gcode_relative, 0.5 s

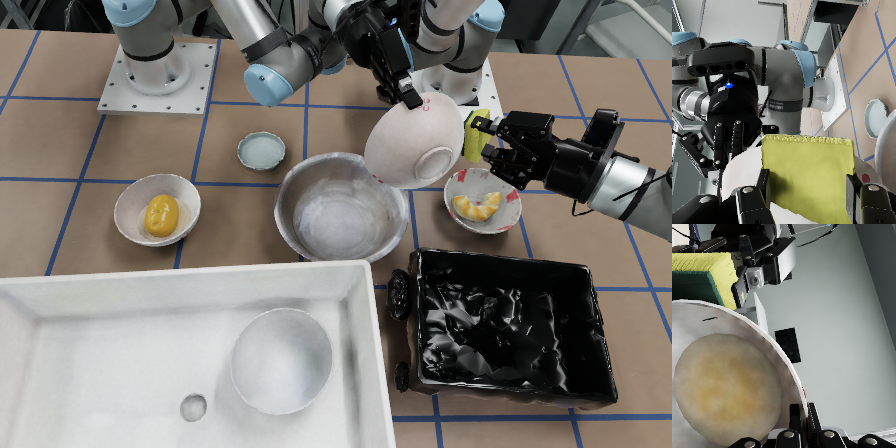R 430 152 375, 92 40 -3, 10 -16 98, 7. L 433 263 317, -56 -81 -17, 3 19 -98, 47. Camera 870 18 798, -50 6 -86, 1 100 6

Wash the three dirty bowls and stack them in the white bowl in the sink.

T1 G91 G1 X-3.0 Y5.2 Z1.1 A-1.6 B-2.6 C9.8 S0.0
T2 G91 G1 X24.7 Y-9.4 Z0.2 A0.0 B0.2 C-0.6 S7.1
